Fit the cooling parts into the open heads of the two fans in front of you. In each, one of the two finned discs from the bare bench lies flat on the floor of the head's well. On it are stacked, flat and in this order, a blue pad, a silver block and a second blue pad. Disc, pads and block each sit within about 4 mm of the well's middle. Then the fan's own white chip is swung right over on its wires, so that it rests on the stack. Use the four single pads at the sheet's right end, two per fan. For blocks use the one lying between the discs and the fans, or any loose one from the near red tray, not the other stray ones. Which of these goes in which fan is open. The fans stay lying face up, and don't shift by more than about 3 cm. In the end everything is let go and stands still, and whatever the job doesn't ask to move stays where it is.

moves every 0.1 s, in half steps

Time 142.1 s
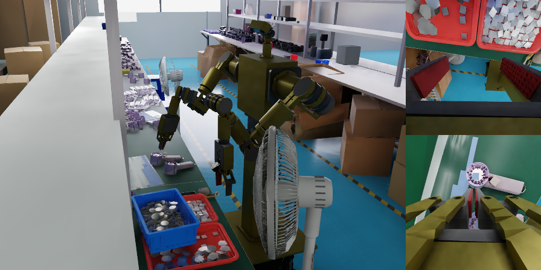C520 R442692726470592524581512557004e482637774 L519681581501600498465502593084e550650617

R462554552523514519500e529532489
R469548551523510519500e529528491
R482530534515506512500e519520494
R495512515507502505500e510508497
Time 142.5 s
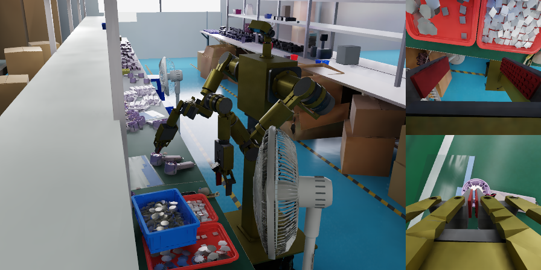C520 R436700734462584538583514554004e487642773 L519681581501600498465502593084e550650617

hold
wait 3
R500502500
R501504498
R501504498
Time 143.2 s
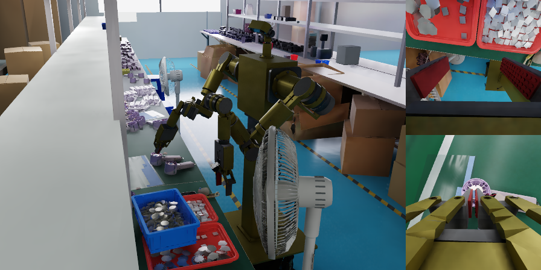C520 R436700734462584538583514554004e487642772 L519681581501600498465502593084e550650617

R500506500
R500506500
Re512508496
R500504500e513510494
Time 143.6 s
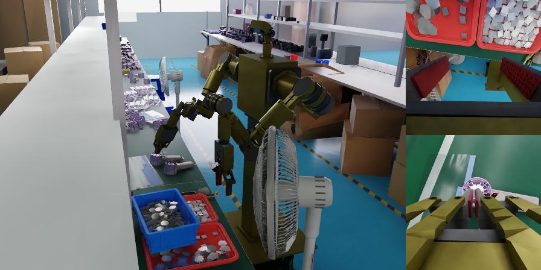C520 R436701734461584538583514554004e488643772 L519681581501600498465502593084e550650617

R503506499
R500506500
R500506500
R500504500
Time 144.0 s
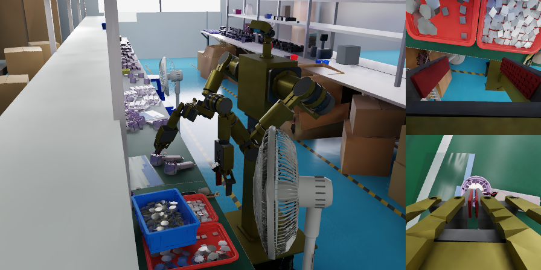C520 R436702734461584538583514554004e489644772 L519681581501600498465502593084e550650617

R500504500
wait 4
R499502502
R499502502
R497502503
R497504503
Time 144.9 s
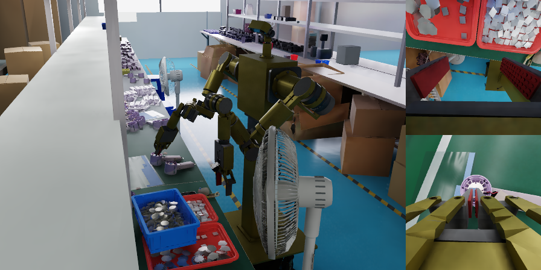C520 R436703734461584538583514554004e489644772 L519681581501600498465502593084e550650617

R499504504
R499504502
R497504503
R497502503
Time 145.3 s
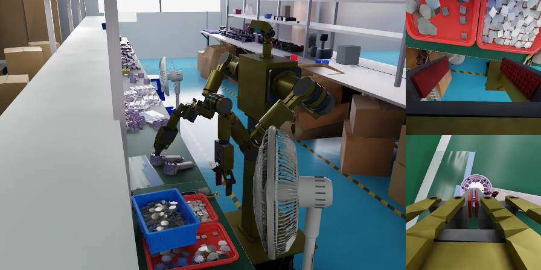C520 R436704734461584538583514554004e489644772 L519681581501600498465502593084e550650617

hold
hold
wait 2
R499500502
R501500504
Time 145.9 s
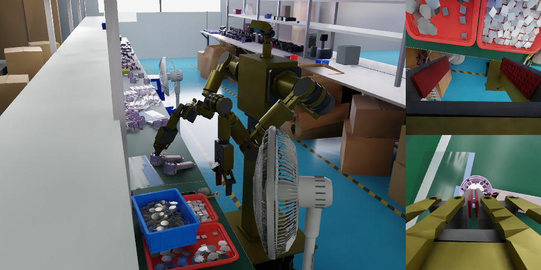C520 R436704735461584538583514554004e489644773 L519681581501600498465502593084e550650617

hold
R501500504
R501500504
R501500504
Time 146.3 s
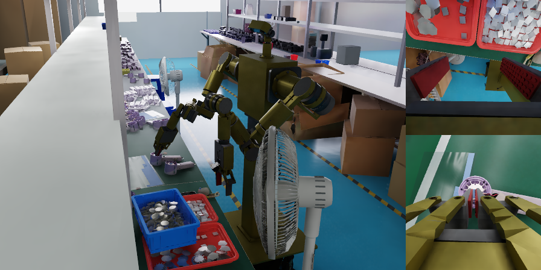C520 R436704735461584538583514554004e489645773 L519681581501600498465502593084e550650617

R501500504
R501500504
R501500504
Re510508497
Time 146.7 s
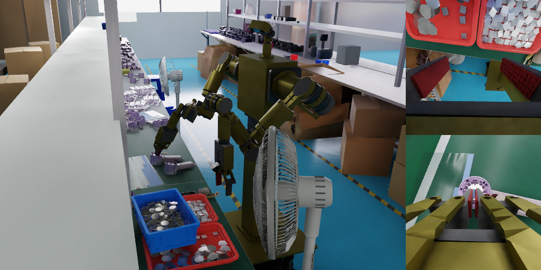C520 R435704737461584538583514554004e489645774 L519681581501600498465502593084e550650617

Re510506497
hold
hold
hold
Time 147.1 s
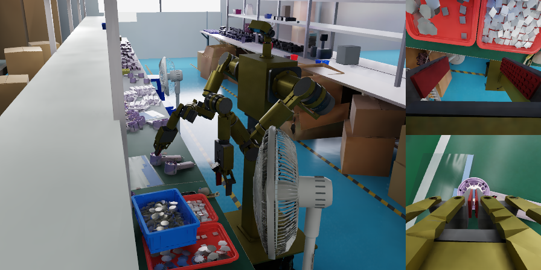C520 R435704737461584538583514554004e490646774 L519681581501600498465502593084e550650617

hold
R500498500
R502496501
R502496501
R500494500
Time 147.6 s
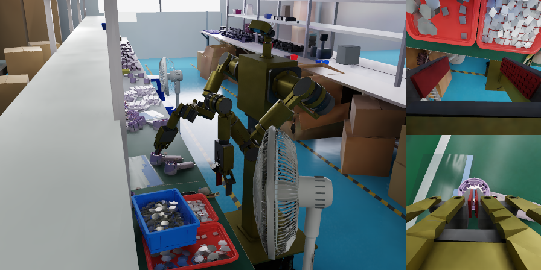C520 R436704737461584538583514554004e490646774 L519681581501600498465502593084e550650617

R500492500
R500492500
R502484501
R504478499
